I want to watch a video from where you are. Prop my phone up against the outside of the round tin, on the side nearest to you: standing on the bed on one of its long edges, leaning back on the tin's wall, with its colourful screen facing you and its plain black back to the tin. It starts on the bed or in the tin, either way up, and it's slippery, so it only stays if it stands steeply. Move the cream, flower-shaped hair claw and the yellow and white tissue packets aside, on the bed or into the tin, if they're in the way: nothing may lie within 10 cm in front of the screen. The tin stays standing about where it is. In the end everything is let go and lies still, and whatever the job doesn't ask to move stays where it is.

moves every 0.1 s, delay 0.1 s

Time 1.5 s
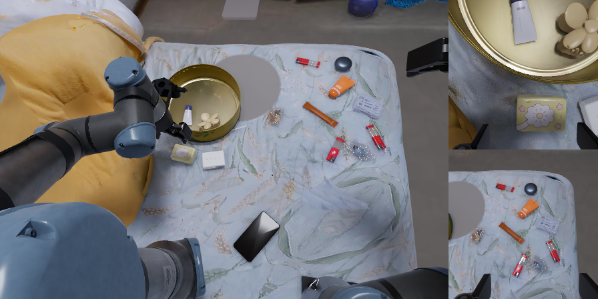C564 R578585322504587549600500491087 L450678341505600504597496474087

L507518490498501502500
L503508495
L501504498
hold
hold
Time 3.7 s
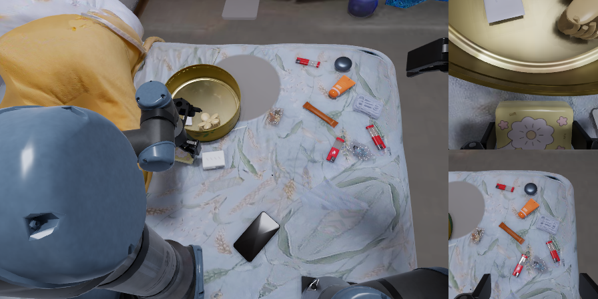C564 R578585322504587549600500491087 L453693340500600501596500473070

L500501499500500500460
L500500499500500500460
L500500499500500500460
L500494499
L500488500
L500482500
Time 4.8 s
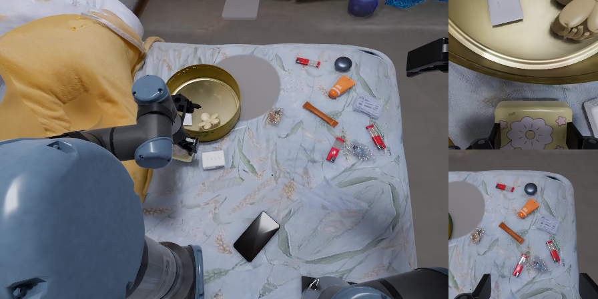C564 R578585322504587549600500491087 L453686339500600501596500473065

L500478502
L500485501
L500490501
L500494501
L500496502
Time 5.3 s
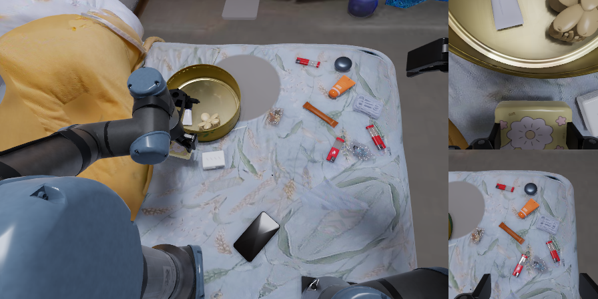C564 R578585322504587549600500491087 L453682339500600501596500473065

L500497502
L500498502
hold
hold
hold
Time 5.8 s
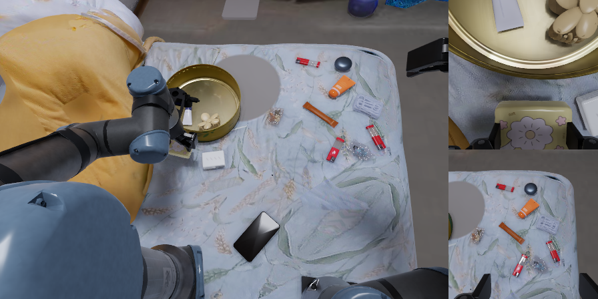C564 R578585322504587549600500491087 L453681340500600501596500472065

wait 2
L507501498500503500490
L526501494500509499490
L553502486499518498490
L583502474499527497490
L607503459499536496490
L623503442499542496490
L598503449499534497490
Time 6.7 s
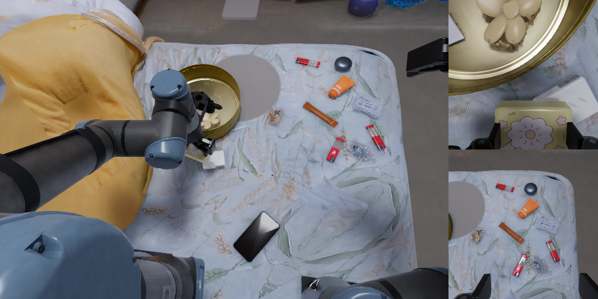C564 R578585322504587549600500491087 L474681333503600501586498450065

L597503440499535497490
L589503435499534497490
L582503433499532497490
L566502441499527497490
L544502458499518498490
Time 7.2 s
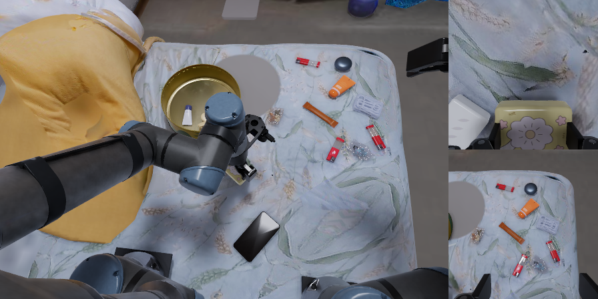C564 R578585322504587549600500491087 L502682315506600498563495423065

L526501473499511499490
L513501486499506499490
L506501493
L503501496
L501501498
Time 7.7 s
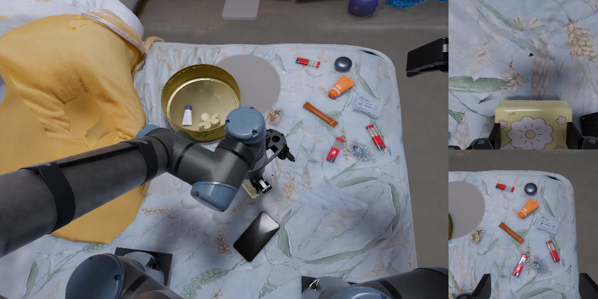C564 R578585322504587549600500491087 L508682309507600497556494417065

hold
hold
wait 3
L500503500502507501490
L500506500503515501490
L500509500504523502490
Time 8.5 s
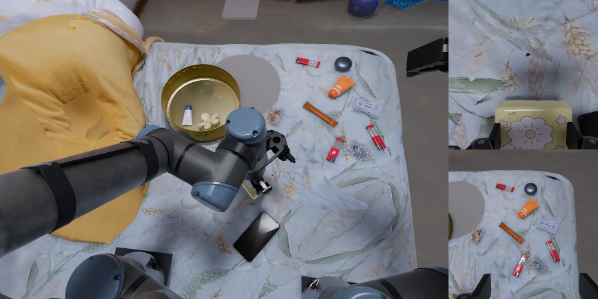C564 R578585322504587549600500491087 L509683309507600497554493416065

L500511500505528502490
L500511500506531502490
L500512500506532502490
L500512500506533502490
L500512500506533502490
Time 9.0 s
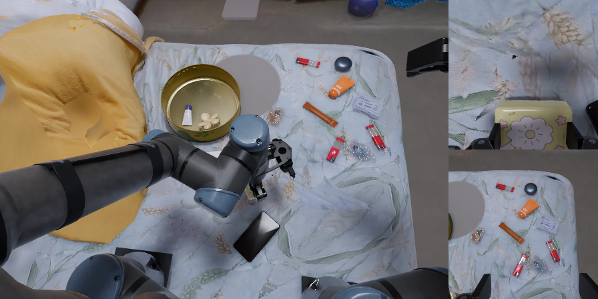C564 R578585322504587549600500491087 L509686309505600500528499404065

L500512499506533502490
L500512499506533502490
L500512499505525501490
L500512500503517501490
L500510500502510500490
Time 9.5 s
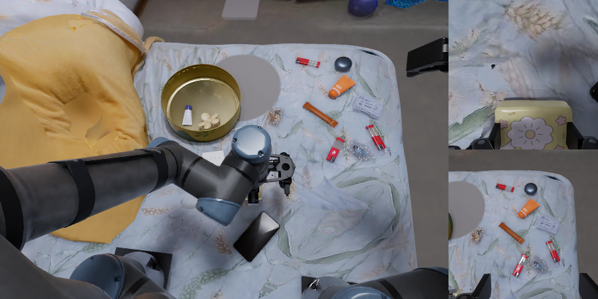C564 R578585322504587549600500491087 L509690308504600505494505400065

L500509500501505500490
L500506500501503500522
L500504500501501500522
L500503500500501500522
L500502500500500500522
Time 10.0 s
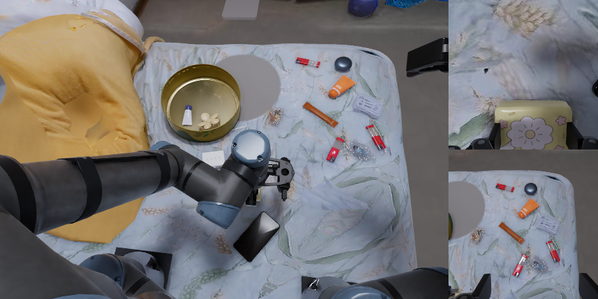C564 R578585322504587549600500491087 L509692309504600505490506401066

L500495500500500500521
L500488500500500500505
L500482500
L500477501
L500475501
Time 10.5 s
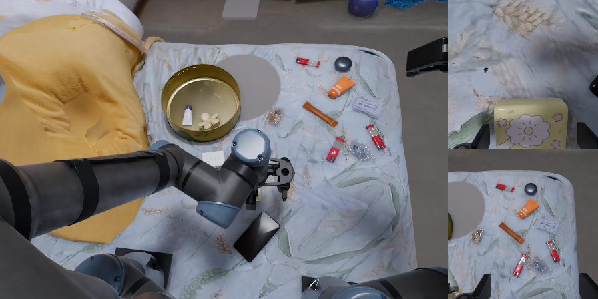C564 R578585322504587549600500491087 L509689308504600505489505401087

L500474501
L501480501
L501486501
L501491501
L501495500
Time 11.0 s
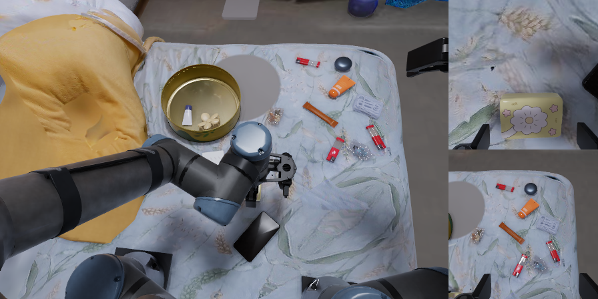C564 R578585322504587549600500491087 L509684308504600505489505401087

L500497500
L500498500
hold
hold
hold
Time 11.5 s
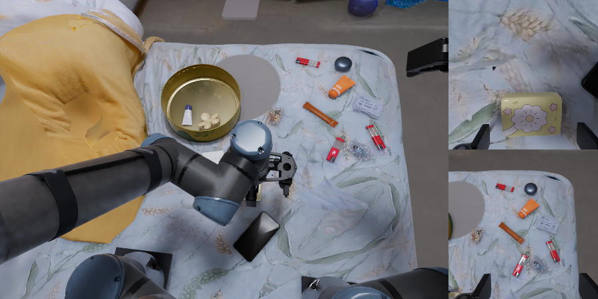C564 R578585322504587549600500491087 L509683309504600505489506401087

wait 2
L500501501500499500500
L498501503500495500500
L494501507500489500500
L490501511499481500500
L486501516499474500500
L481501520498466499500
L478501523498460499500
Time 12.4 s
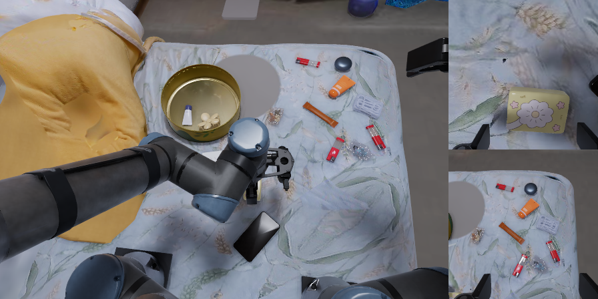C564 R578585322504587549600500491087 L507683311504600506503506400087

L474502526498454499500
L471502527497450499500
L468502529497446498500
L466502529497443498500
L465502529497442498500
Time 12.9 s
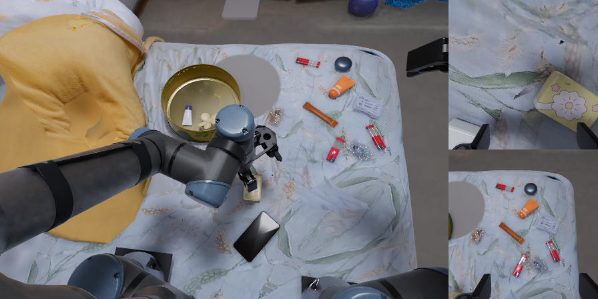C564 R578585322504587549600500491087 L499683318502600505549503413087

L464502528498442499500
L464502527498442499500
L464502525498444499500
L465501523498447499500
L467501520498451499500
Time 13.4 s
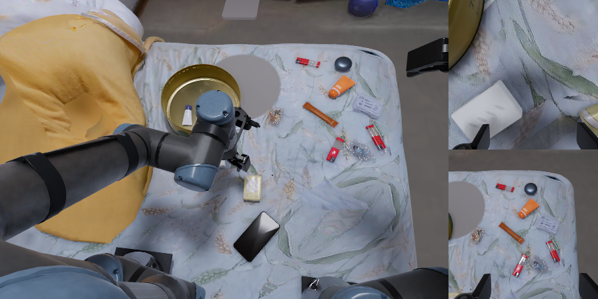C564 R578585322504587549600500491087 L489684327502600504590500456087

L470501518498456499500
L474501515498462499500
L479501512499469500500
L484501508499478500500
L490501505499486500500
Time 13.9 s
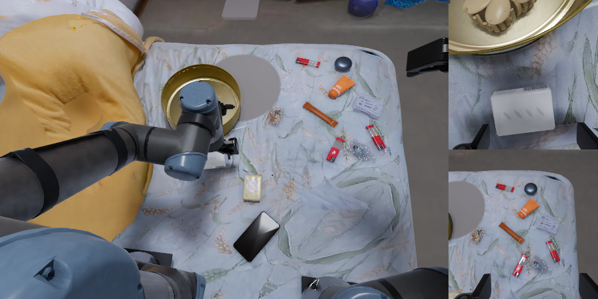C564 R578585322504587549600500491087 L480684332501600503600499499087

L494501503499492500500
L496500501499496500500
L498500501
hold
hold
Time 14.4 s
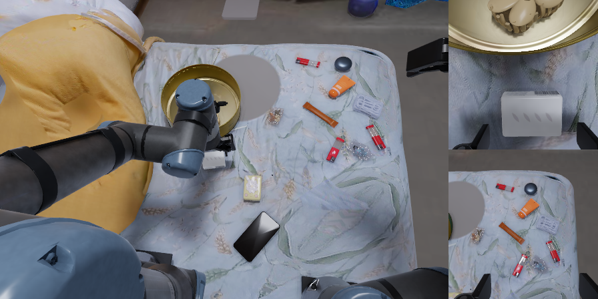C564 R578585322504587549600500491087 L478684333501600502600499508087

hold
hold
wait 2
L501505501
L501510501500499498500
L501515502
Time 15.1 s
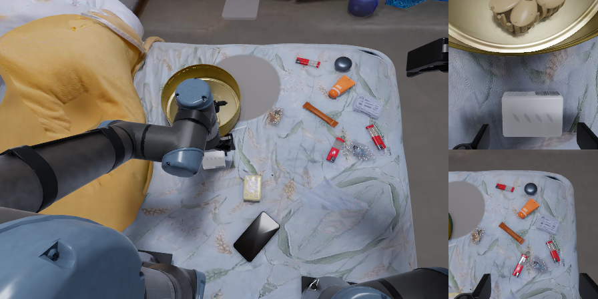C564 R578585322504587549600500491087 L478684333501600502600499509087

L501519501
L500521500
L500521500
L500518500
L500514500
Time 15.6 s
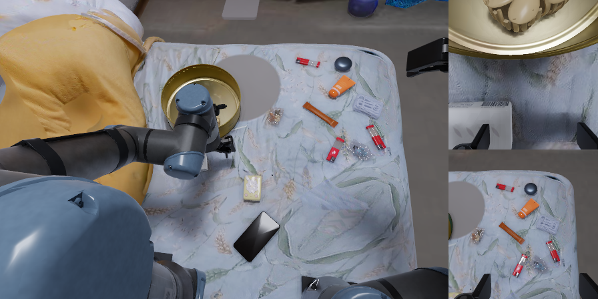C564 R578585322504587549600500491087 L478690333502600502600497510087

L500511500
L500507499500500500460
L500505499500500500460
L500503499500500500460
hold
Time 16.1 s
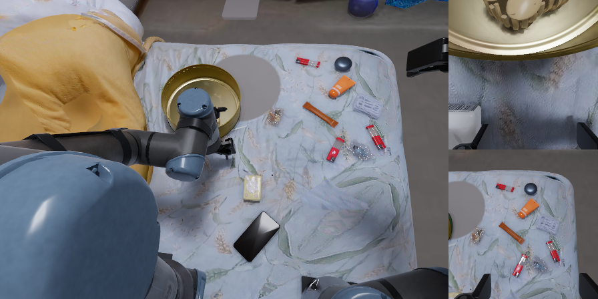C564 R578585322504587549600500491087 L478693333502600502600497510081

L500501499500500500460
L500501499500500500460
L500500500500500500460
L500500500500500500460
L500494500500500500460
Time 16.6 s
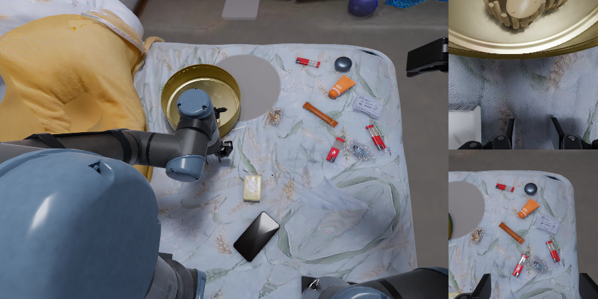C564 R578585322504587549600500491087 L478693333502600502600497510032

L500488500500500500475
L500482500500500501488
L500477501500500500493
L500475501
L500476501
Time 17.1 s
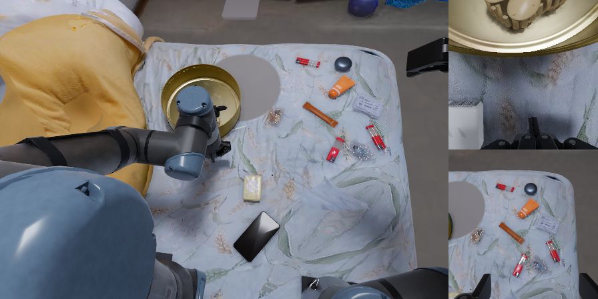C564 R578585322504587549600500491087 L478690333502600501600498509000

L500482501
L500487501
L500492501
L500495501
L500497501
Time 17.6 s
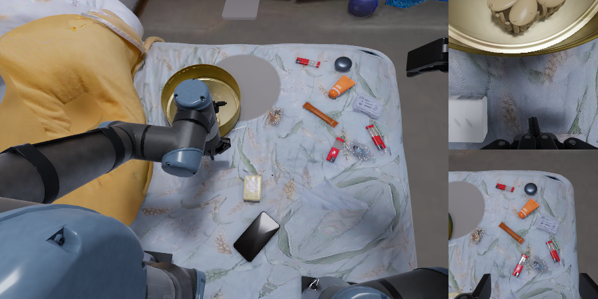C564 R578585322504587549600500491087 L478685333502600501600498510000

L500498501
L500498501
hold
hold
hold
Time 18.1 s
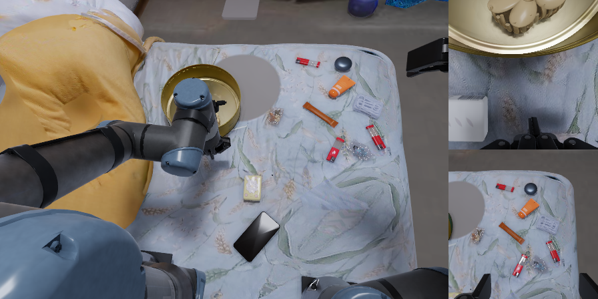C564 R578585322504587549600500491087 L478685333502600501600497510000

hold
hold
L494501499500501501540
L488501498500501501540
L482501498500501501540
L478501496501501501540
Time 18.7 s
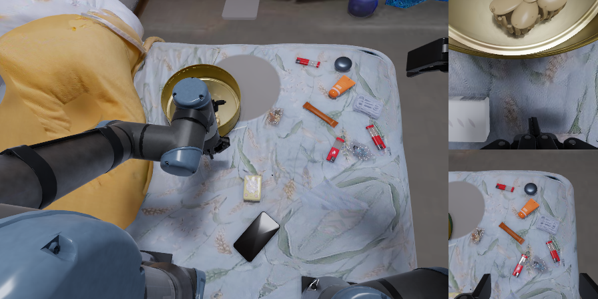C564 R578585322504587549600500491087 L477684333502600501600498509011

L476501496501501501540
L475501496501501500540
L475501496501501500540
L478501496500501500540
L478500496500501500540
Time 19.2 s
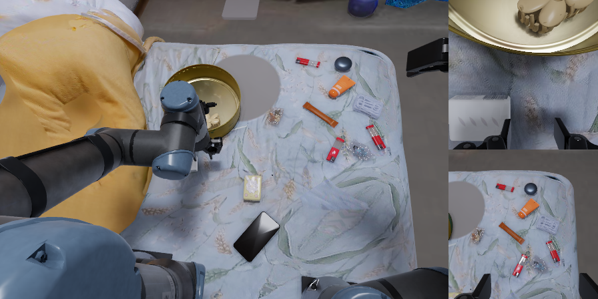C564 R578585322504587549600500491087 L470685332502600502600498508054

L478500496500501501526
L477500496501501501512
L476501496501501501507
L475501496
L475501496
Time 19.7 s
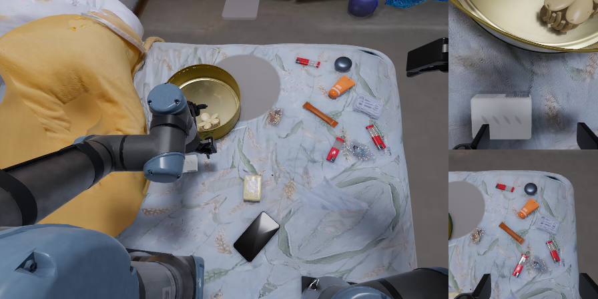C564 R578585322504587549600500491087 L463684331501600503600499507087

L475501496
L478501496
L484505497
L490509498
L494515499
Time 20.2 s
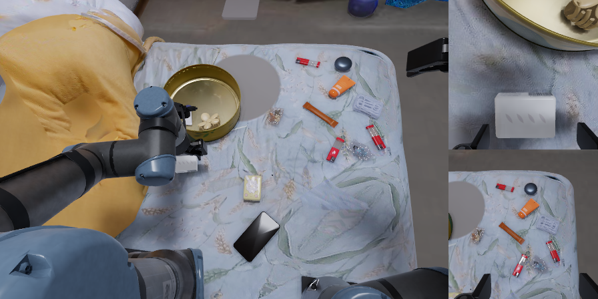C564 R578585322504587549600500491087 L457685330501600504600499507087

L497519499
L499522499
L499522499
L500519499
L500515499
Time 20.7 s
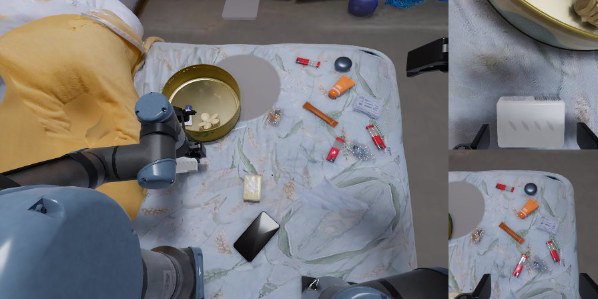C564 R578585322504587549600500491087 L456690330501600504600499507087

L500512499
L500508499500501500460
L500506499500501500460
L500504499500501500460
L500503499
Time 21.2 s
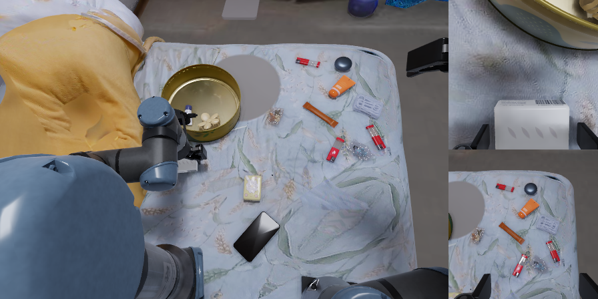C564 R578585322504587549600500491087 L456693330501600504600499506081

L500502499500500500460
L500502499499500500460
L500501499499500500460
L500501499499500500460
L500495499
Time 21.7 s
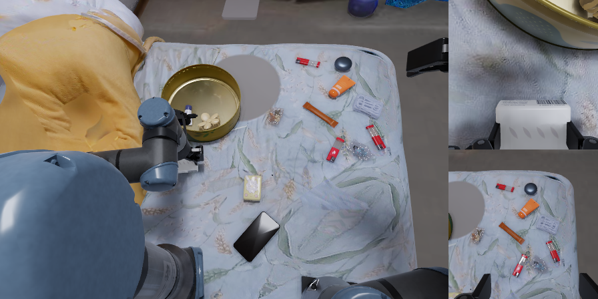C564 R578585322504587549600500491087 L456693330501600504600499506065

L500488500
L500482500
L500477501
L500475501
L500476501
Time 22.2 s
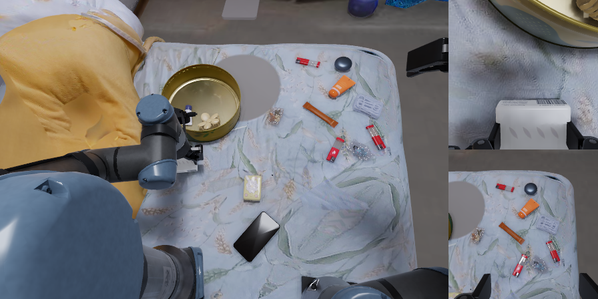C564 R578585322504587549600500491087 L456690330501600503600499506065

L500482501
L500487501
L500492501
L500495501
L500497501
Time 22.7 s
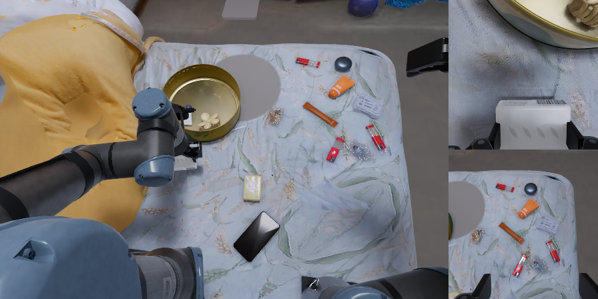C564 R578585322504587549600500491087 L456686330501600503600499506065

L500497502
L500498502
hold
hold
hold
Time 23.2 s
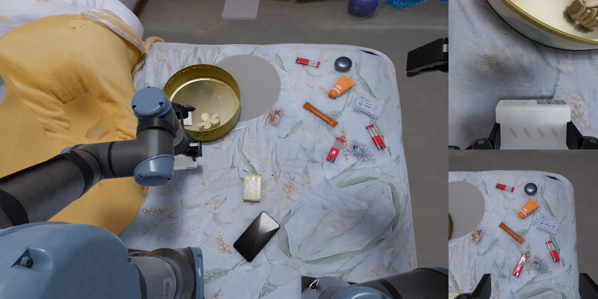C564 R578585322504587549600500491087 L456685330501600503600499506065

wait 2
L507500502501504500490
L527498510502515500490
L558495519504530499490
L595494524506547498490
L630493522508562497490
L611495516507552497490
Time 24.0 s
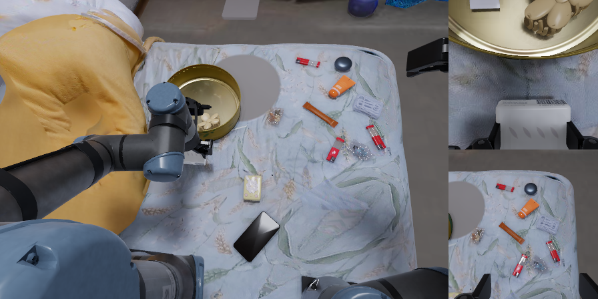C564 R578585322504587549600500491087 L471683335503600506598498478065

L627496505508556497490
L633498493508557497490
L606499490506544497490
L604500483506543497490
L582501482504533498490
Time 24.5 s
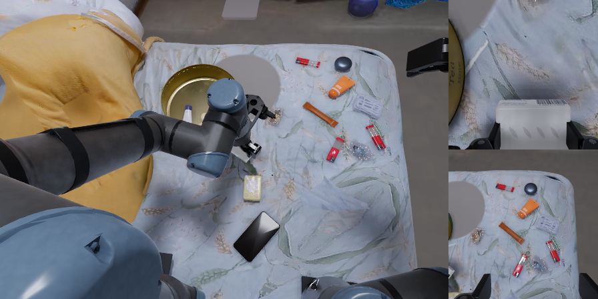C564 R578585322504587549600500491087 L507682336511599510571500430065

L558501485503524498490
L537501490502515499490
L520501494501508499490
L510501497500504500490
L505501498
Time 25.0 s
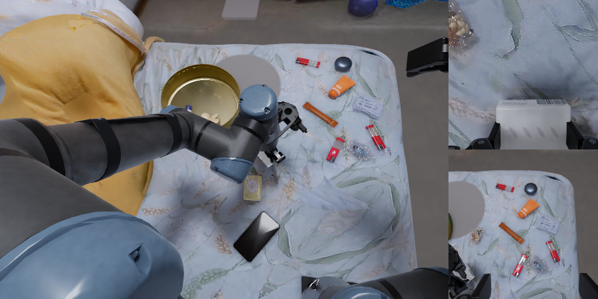C564 R578585322504587549600500491087 L521682333514598511556501417065

L502501499
hold
hold
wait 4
L500501500501507501490
L500502500502514501490
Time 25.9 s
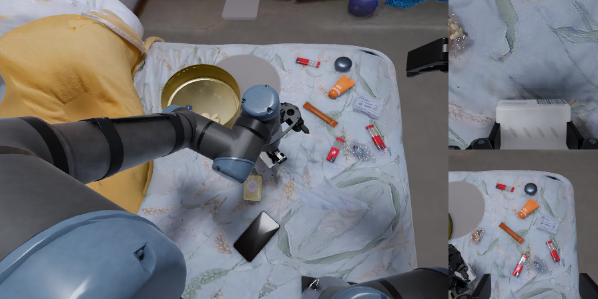C564 R578585322504587549600500491087 L522683333514598510555501416065

L500503500503521502490
L500504500504526502490
L500504500504529503490
L500504500505530503490
L500504500505530503490
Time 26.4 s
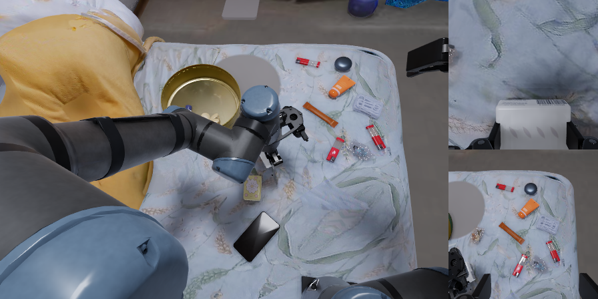C564 R578585322504587549600500491087 L522683333514598510536504407065

L500505500505530503490
L500505500505531503490
L500505500504531503490
L500505500504531503490
L500504500504531503490
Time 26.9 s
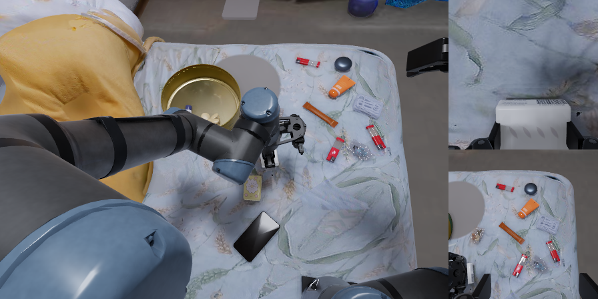C564 R578585322504587549600500491087 L522685333514598510502510400065

L500504500504530503490
L500504500505530503490
L500504500505530503490
L500505500505531503490
L500507500504524503490
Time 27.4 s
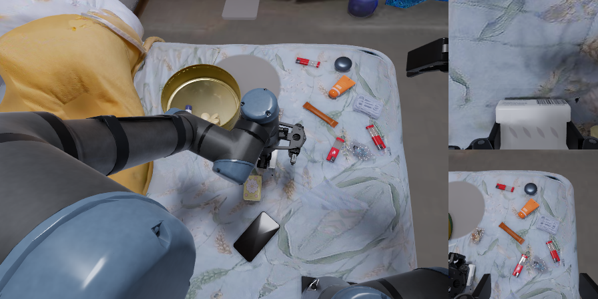C564 R578585322504587549600500491087 L522686333515598510471514405065

L500509500502516502490
L500509500501509501490
L500508499501504501490
L500506499500502500522
L500504499500501500522
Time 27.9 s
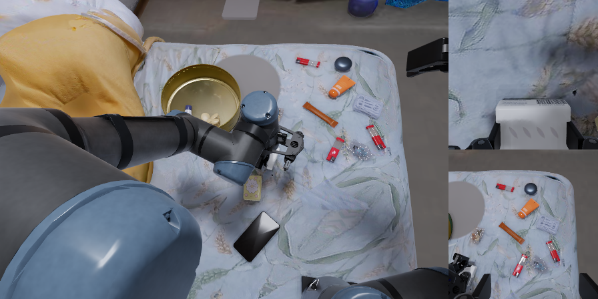C564 R578585322504587549600500491087 L522688333514598510458515411065

L500503500500501500522
L500502500500501500522
L500495500500500500520
L500488500500500500505
L500482500
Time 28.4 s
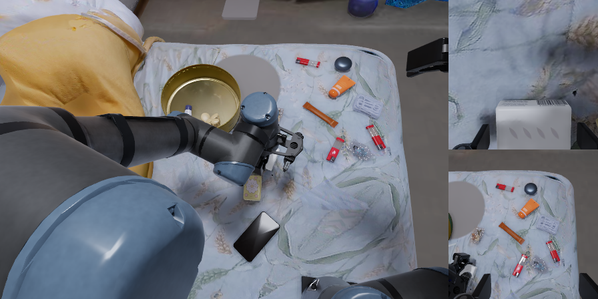C564 R578585322504587549600500491087 L522689333514599509457514411087

L500477500
L501474501
L501474501
L501479501
L501485501
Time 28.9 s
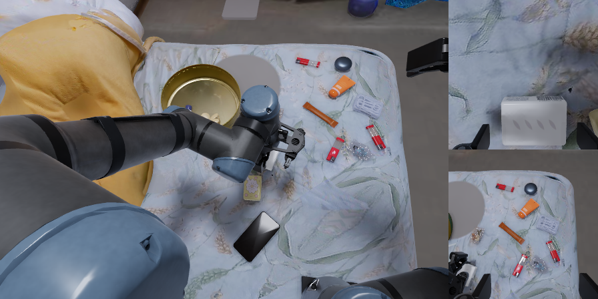C564 R578585322504587549600500491087 L522683333514599509457514411087

L500490500
L500494500
L500496500
L500497501
L501498501
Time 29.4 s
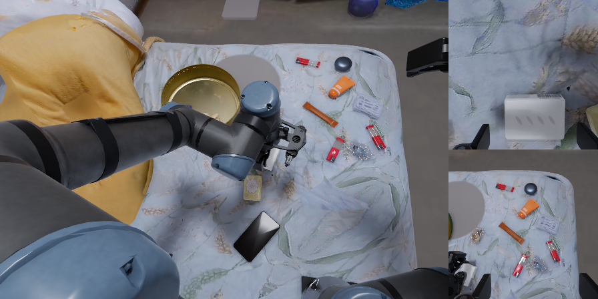C564 R578585322504587549600500491087 L522680333514599509457515411087

L501500501
L500500500
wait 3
L500501498
L500501494499497500500
L499501487498493500500
L498500479496488500500
L497500471495483499500
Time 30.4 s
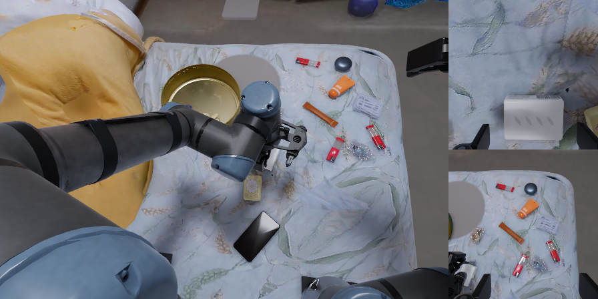C564 R578585322504587549600500491087 L522680331514599509460514409087

L496500462493478500500
L495500455492474500500
L494500448490471500500
L492501443490467500500
L490502439489465501500
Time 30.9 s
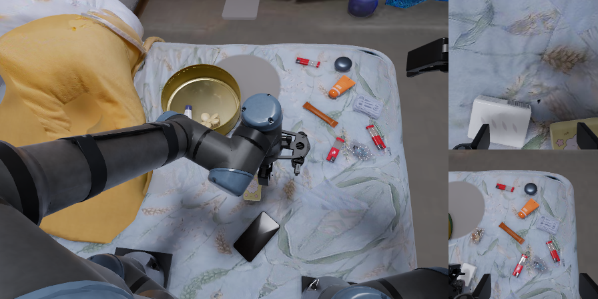C564 R578585322504587549600500491087 L521680320513599505481508402087

L488502436489463502500
L486503434489461503500
L484503434489461503500
L482504434489461504500
L481505436490462504500
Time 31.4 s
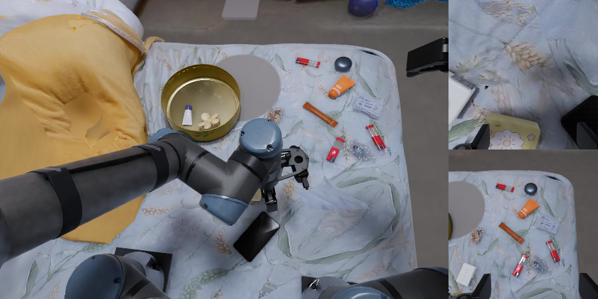C564 R578585322504587549600500491087 L518681301510599499520497402087

L480505439490463505500
L480506443491465505500
L481505448492468506500
L482505454493471505500
L484505461494475505500
